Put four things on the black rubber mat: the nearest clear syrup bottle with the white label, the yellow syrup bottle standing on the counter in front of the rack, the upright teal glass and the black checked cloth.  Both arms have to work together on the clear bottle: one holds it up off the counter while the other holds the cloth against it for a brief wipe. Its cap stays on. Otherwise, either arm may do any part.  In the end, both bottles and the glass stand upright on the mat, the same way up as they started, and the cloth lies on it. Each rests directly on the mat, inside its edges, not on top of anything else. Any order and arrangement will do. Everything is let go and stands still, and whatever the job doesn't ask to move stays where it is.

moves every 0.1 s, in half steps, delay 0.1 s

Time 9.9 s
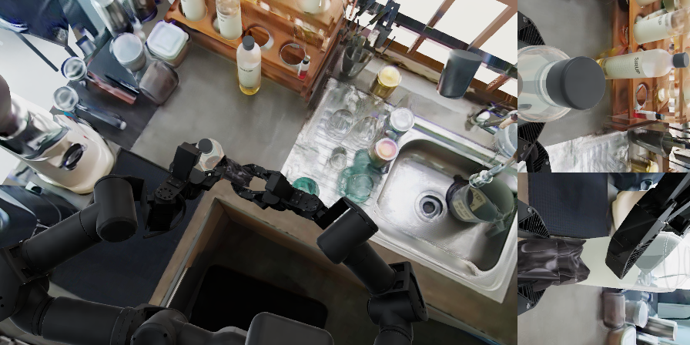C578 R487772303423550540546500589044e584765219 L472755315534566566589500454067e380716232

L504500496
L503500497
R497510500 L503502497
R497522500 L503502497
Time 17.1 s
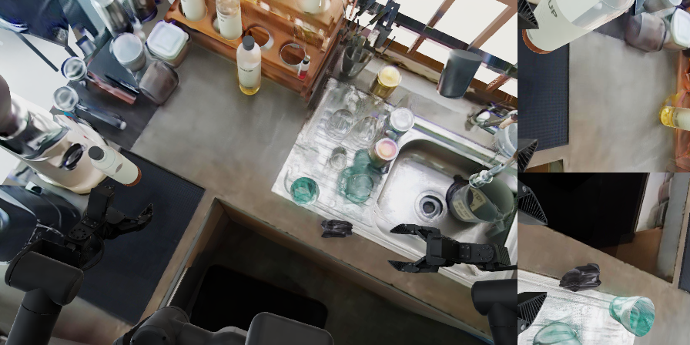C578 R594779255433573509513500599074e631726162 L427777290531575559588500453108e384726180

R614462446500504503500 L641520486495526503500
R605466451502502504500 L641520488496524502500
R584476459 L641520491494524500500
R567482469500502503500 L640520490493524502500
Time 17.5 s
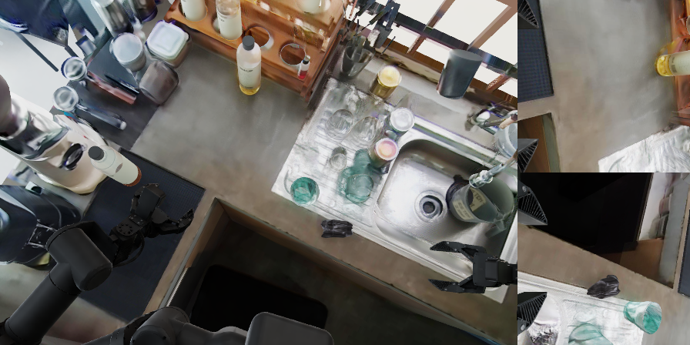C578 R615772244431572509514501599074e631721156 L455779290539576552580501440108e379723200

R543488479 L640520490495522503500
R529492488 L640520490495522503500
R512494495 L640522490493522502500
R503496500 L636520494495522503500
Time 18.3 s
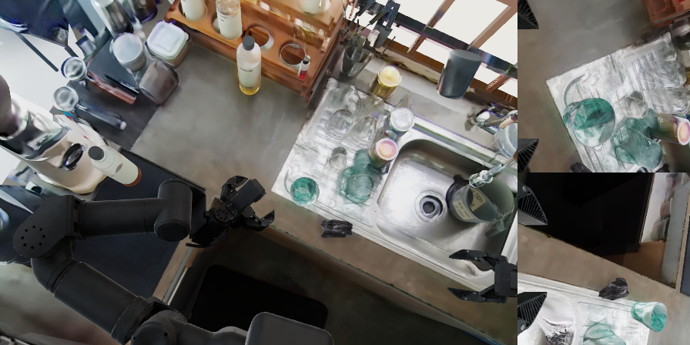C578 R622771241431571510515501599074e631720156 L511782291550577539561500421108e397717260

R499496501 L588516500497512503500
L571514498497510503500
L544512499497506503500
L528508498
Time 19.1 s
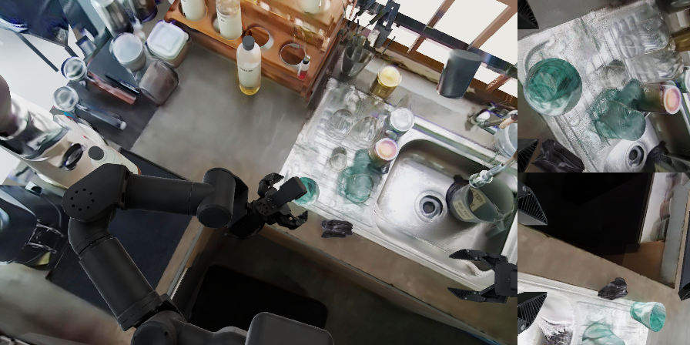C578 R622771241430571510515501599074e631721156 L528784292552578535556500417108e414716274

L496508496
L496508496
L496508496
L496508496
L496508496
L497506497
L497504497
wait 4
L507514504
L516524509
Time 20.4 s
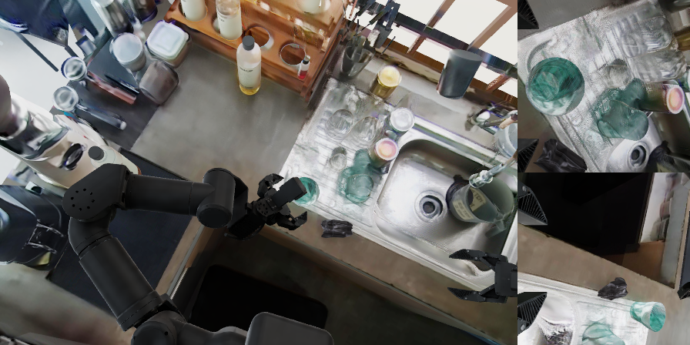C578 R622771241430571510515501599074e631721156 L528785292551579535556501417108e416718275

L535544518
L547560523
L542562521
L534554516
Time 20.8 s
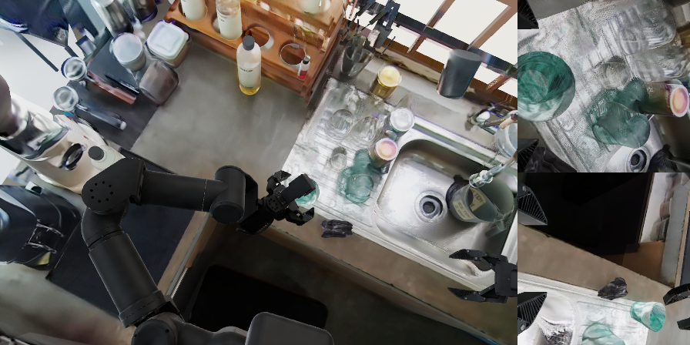C578 R622771241430571510515501599074e631721156 L535795296551579534555501417108e422721278

L523534513
L515522508
L509508505
L504504501
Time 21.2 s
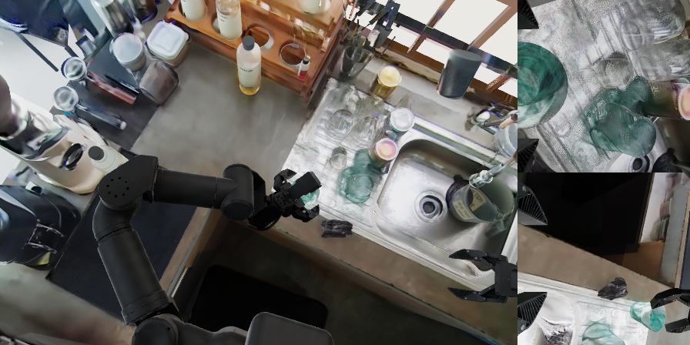C578 R622771241430571510515501599074e631721156 L538800298551579534556500417108e426724280

hold
hold
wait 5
L500500500500500500460
L500500500500500500460
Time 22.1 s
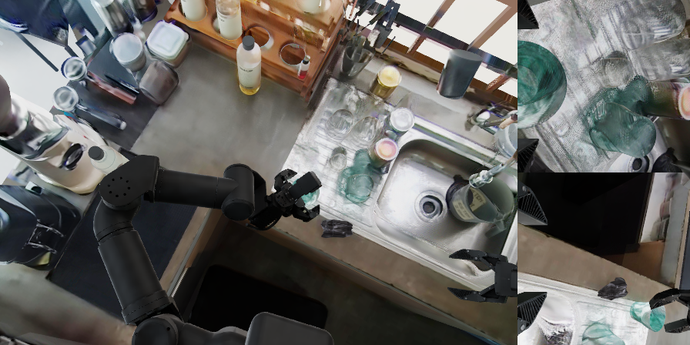C578 R622771241430571510515501599074e631721156 L539800298551579534555500417105e427724280

L500500500500500500460
L500500500500500500460
L500500500500500500460
L500500500500500500460
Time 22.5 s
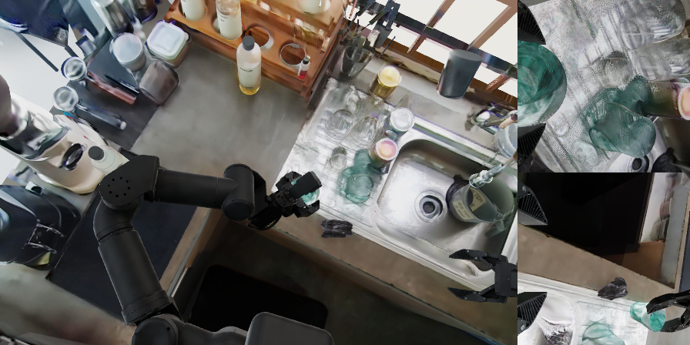C578 R622771241430571510515501599074e631721156 L539800298551579534556500417085e427724280

L500500500500500500460
L500488500
L499476499
L492450501
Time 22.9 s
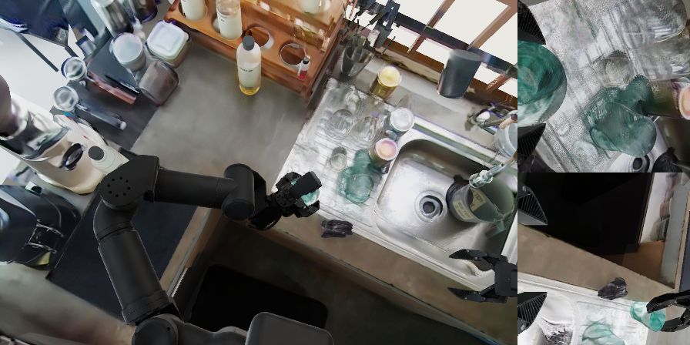C578 R622771241430571510515501599074e631721156 L538799297551580533555500417085e426723280

L485430502
L482442505
L480462504
L487482502
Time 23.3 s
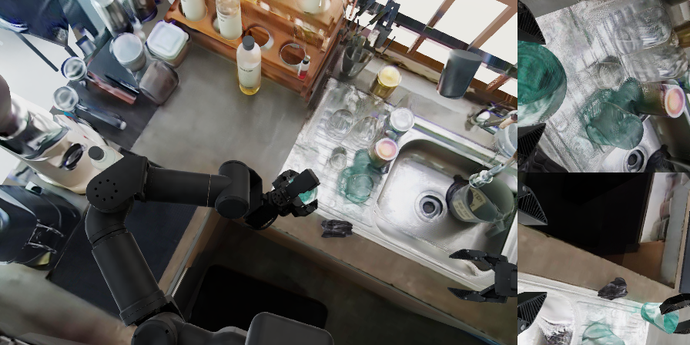C578 R622771241430571510515501599074e631721156 L535790297551579534555500417085e423719279

L497488503
L501492501
L501494501
L501494501
L501494501
L501494501
L500494503
L500496500
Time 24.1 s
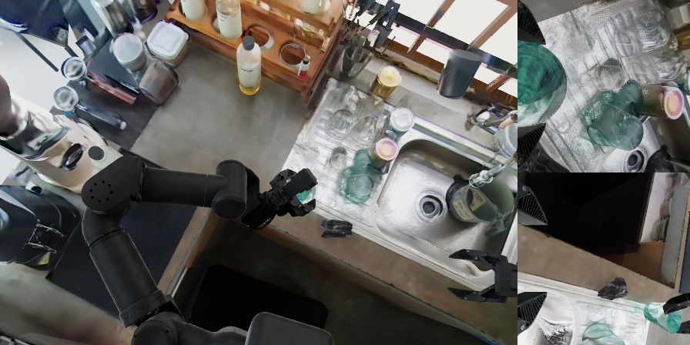C578 R622771241430571510515501599074e631721156 L534789298551579534555500417085e421719278

hold
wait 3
L486498501
L473498500
L440498495500496500490
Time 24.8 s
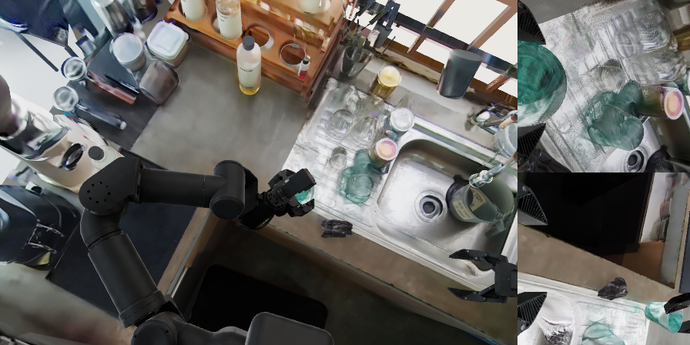C578 R622771241430571510515501599074e631721156 L532789297551579534556500417085e417718275

L414498491501494499490
L387500489500492500490
L373502484499490501490
L366502486500490500490
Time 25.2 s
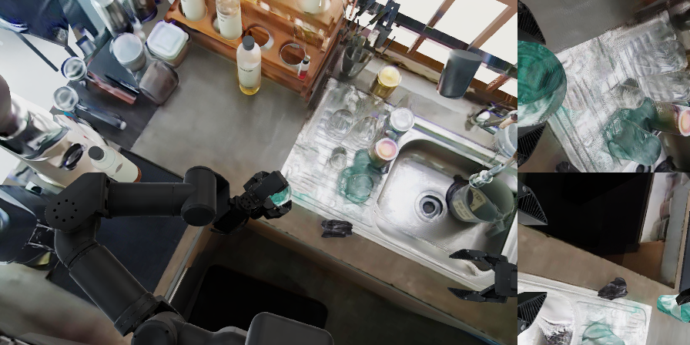C578 R622771241430571510515501599074e631721156 L510788296549579537560500420085e400719262

L367500487500490500490
L366500489500490500490
L369496488500490500490
L366496489500488500490
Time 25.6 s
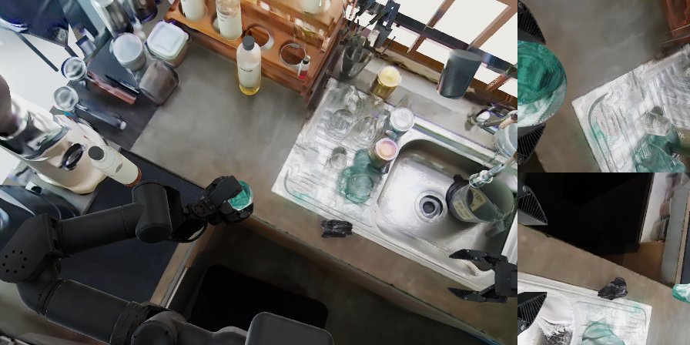C578 R622771241430571510515501599074e631721156 L484789293547579540565500424085e383719236

L366496489501488499490
L363498492500486500490
L365498490500486500490
L366498491501486501490
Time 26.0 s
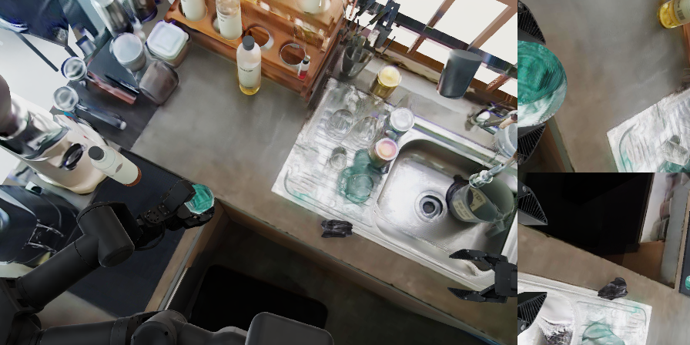C578 R622771241430571510515501599074e631721156 L456788291544579543570500429085e378719205

L365500490500486500490
L363500489500486500490
L361500492500484500490
L366502491500484500490
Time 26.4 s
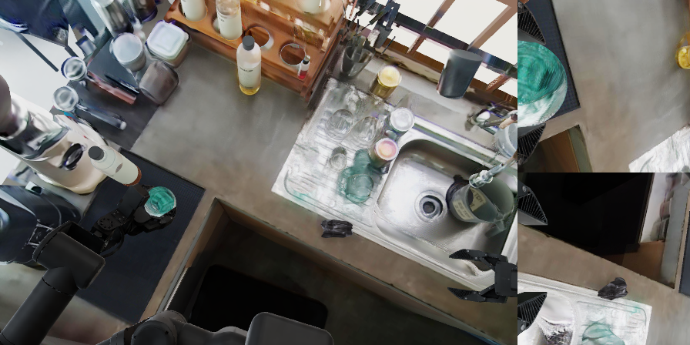C578 R622771241430571510515501599074e631721156 L430788289540578547576500435085e381718184

L369502494499482501490
L386506493497484500490
L399506496500486500490
L418508497500488500490
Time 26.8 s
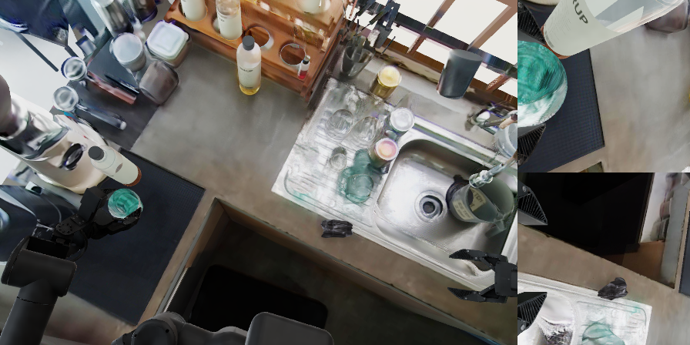C578 R622771241430571510515501599074e631721156 L407788288535579551582501443085e385717175

L432510496499490499490
L457514497499494499490
L470520498
L489532498
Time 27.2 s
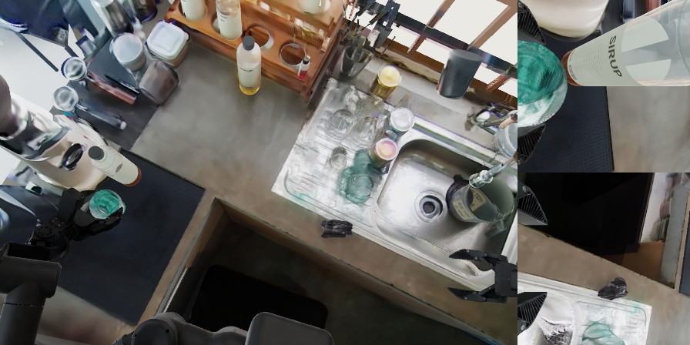C578 R622771241430571510515501599074e631721156 L397790288532579553585500447085e385717174

L496542499
L503536500
L501524499
L501510501
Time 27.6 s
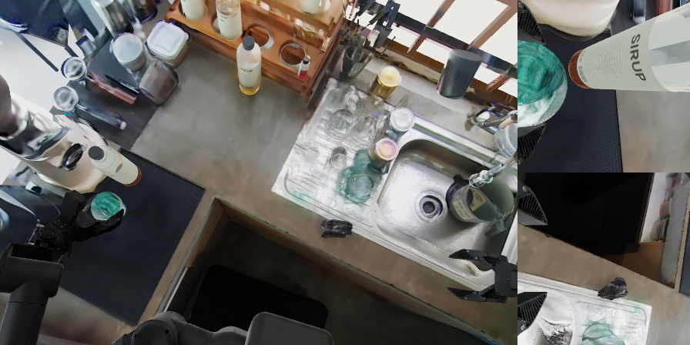C578 R622771241430571510515501599075e631721156 L396797287532579552585500447085e385719175

L500504503
hold
hold
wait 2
L500500500500500500524
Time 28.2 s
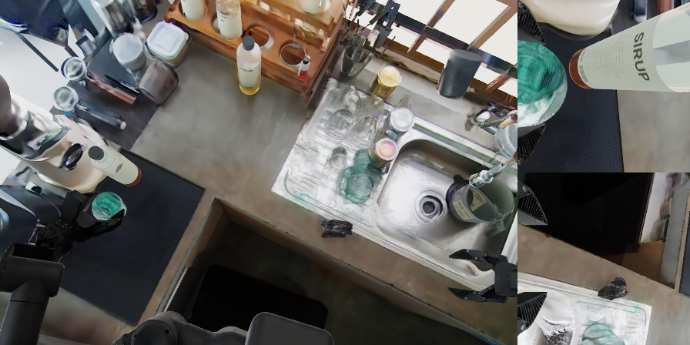C578 R622771241430571510515501599075e631721156 L396797287532579552585500447085e385719175

L499498499500500500524
L499494499500500500522
L500494497500500500512
L501484493
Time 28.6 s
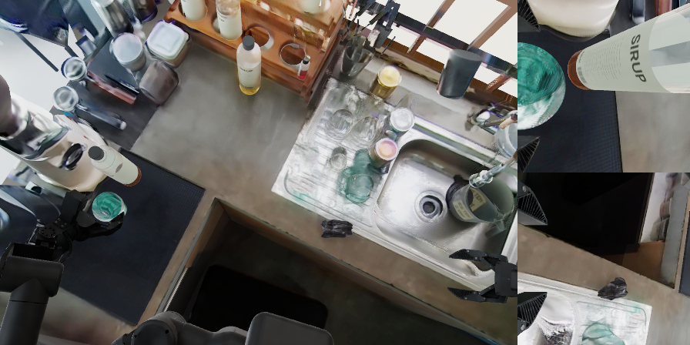C578 R622771241430571510515501599075e631721156 L396796288532578553585501447108e385718174

L499472489
L506444484499504501500
L516424479499508501500
L543428482499516501500
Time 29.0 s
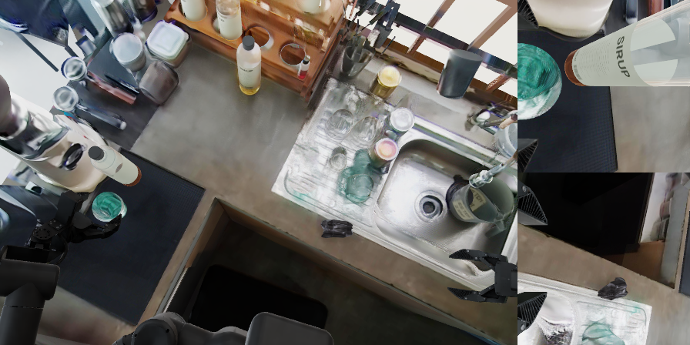C578 R622771241430571510515501599075e631721156 L398786285534578552583500445108e386715173

L564446482497522503500
L602478484496532502500
L624500487496538502500
L641516486496538502500
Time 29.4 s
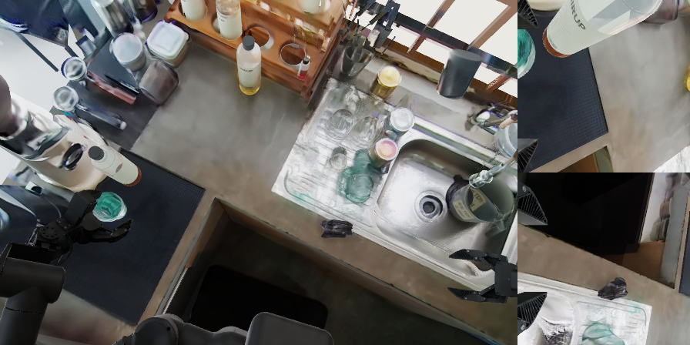C578 R622771241430571510515501599075e631721156 L416779283543579543571500429108e385711175

L639520487497534503500
L642520484499530501500
L642518484499530501500
L642518484497530500500
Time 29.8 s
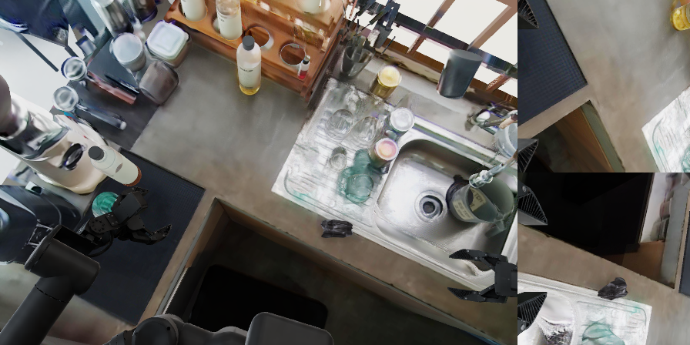C578 R622771241430571510515501599075e631721156 L444783281549581533554501416108e380713189

L641516486497528500500
L639516484499528501500
L639516484499528501500
L641516483499528501500
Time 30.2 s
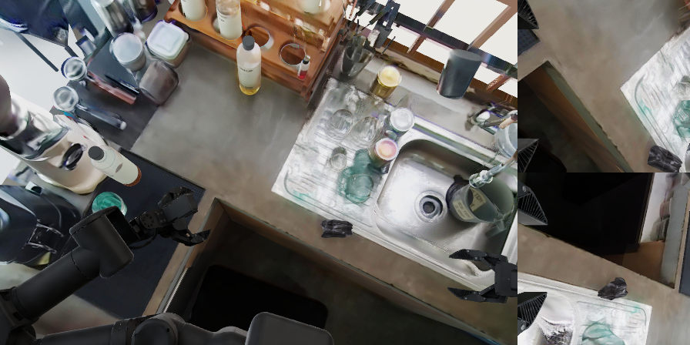C578 R622771241430571510515501599075e631721156 L472786279554581523538500408108e379716216

L636518484499526501500
L636518484499526501500
L636518484499526501500
L636518484497526500500
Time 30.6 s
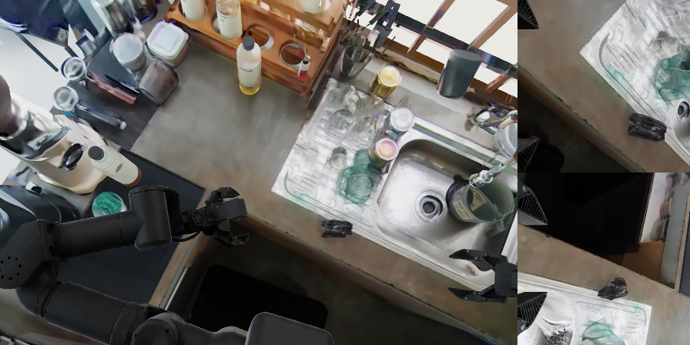C578 R622771241430571510515501599075e631721156 L501789277557581513521501402108e390718249

L635520483497526500500
L635520486499524501500
L636520484499524501500
L624518487499520501500
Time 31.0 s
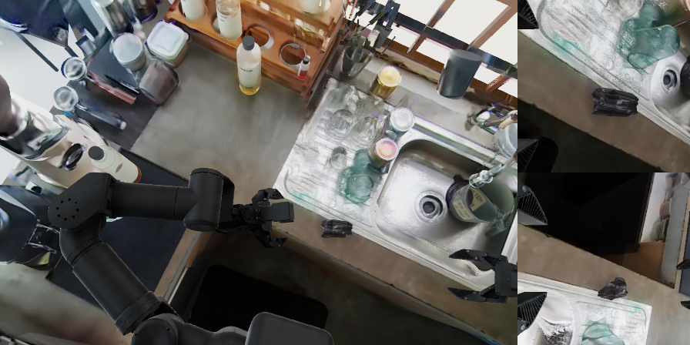C578 R622771241430571510515501599075e631721156 L529792275558581503504501400108e413720273

L613518487499518501500
L590514492499516501500
L572512491499512501500
L544510496499508501500
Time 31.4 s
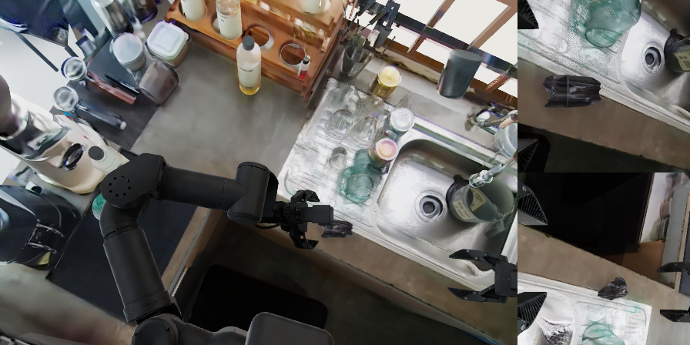C578 R622771241430571510515501599075e631721156 L548794273558581496493501400108e433722282

L528510495499506501500
L511508499
L501506496
L497506497
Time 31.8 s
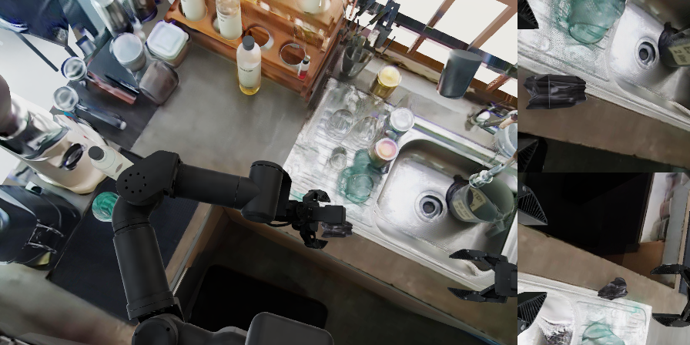C578 R622771241430571510515501599075e631721156 L552794273558581495490501400108e438722283

L497506497
L497504497
L496504496
L497504497
L497504497
L497504497
L497504497
L497504497
L497504497
L497504497
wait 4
L507512495
L514524493
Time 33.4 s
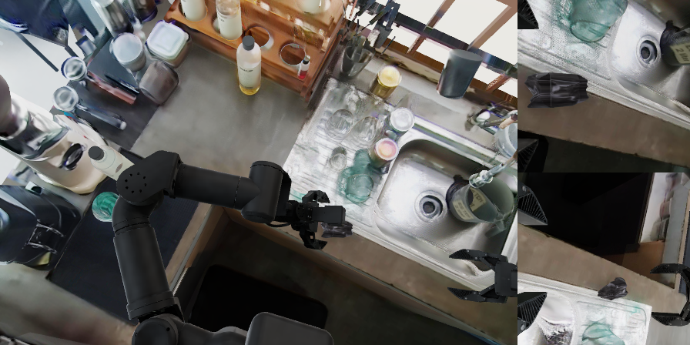C578 R622771241430571510515501599075e631721156 L552796272557582495490500400108e440723283

L531546490
L543564487
L540564485
L533554489
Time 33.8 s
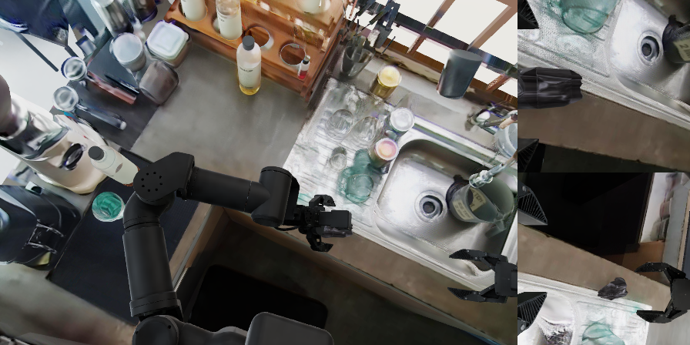C578 R622771241430571510515501599075e631721156 L559806270557582494490500401108e446728284

L524534497
L517522499
L510510501
L504504501
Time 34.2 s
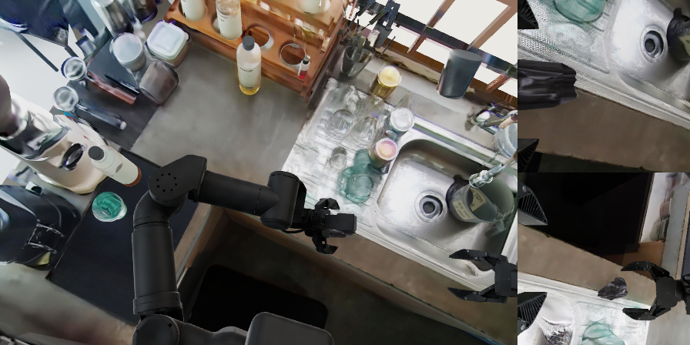C578 R622771241430571510515501599075e631721156 L562811269557582494490500400108e450732283

hold
hold
hold
L501498501500498500460
L501498499500498500460
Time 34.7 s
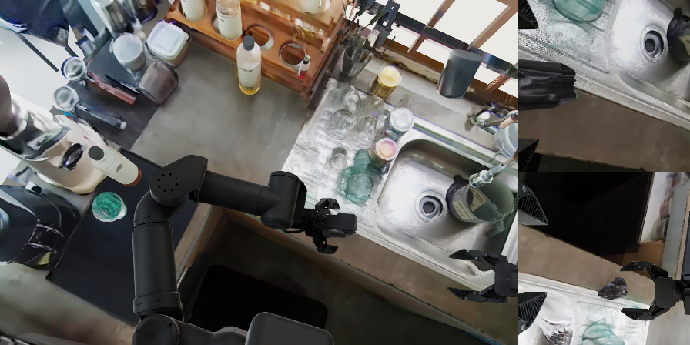C578 R622771241430571510515501599075e631721156 L562811270557582495491500400105e450732283

L501498499500500500460
L501500499500500500460
L501500499500500500460
L500500500500500500460
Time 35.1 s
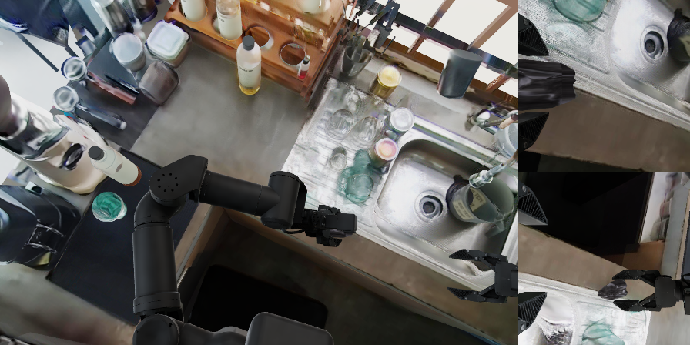C578 R622771241430571510515501599075e631721156 L562811269557582495491500400052e450732283

L501498501500500500460
L501498501500500500460
L500498500500500500460
L500498500500500500460
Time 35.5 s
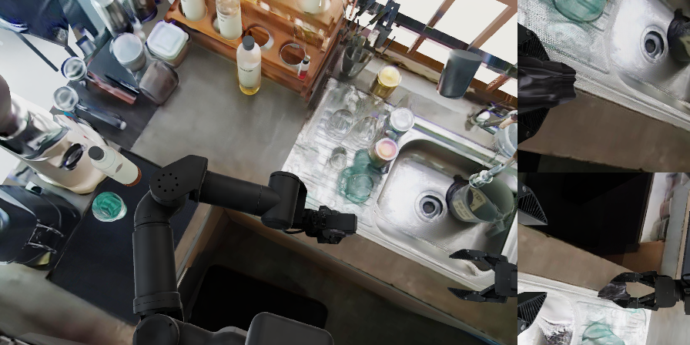C578 R622771241430571510515501599075e631721156 L562811270557582495491500400048e450732283

L500484500
L500470500
L495438506
L487418512
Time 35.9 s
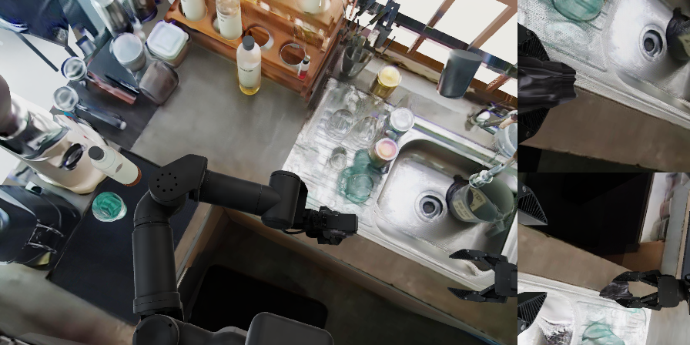C578 R622771241430571510515501599075e631721156 L561807269556582493491498400048e449730284

L484430518
L481454515
L486480507
L497490503
